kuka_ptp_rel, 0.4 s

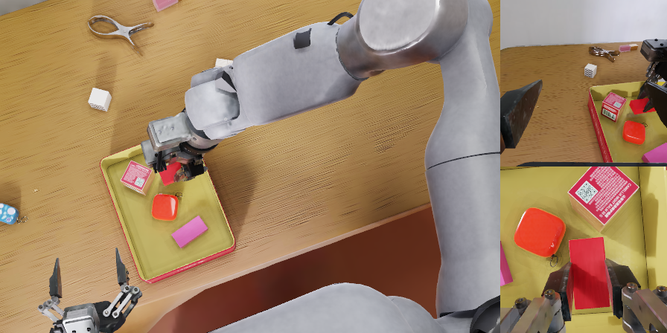R joints -148 -76 73 86 74 -21 -15, 420 49 43, -1 33 -94, 100 5 1, 30. L joints 127 -74 -34 -135 -10 -9 2, 295 208 223, 95 -17 -26, -17 -99 1, 88. Camera 98 20 1299, 22 -8 -97, -34 -94 0

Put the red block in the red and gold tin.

R: PTP_REL {A1 -2.16, A2 0.23, A3 0.86, A4 -1.36, A5 -1.44, A6 -0.13, A7 -0.03}
R: GRIP(0.0)
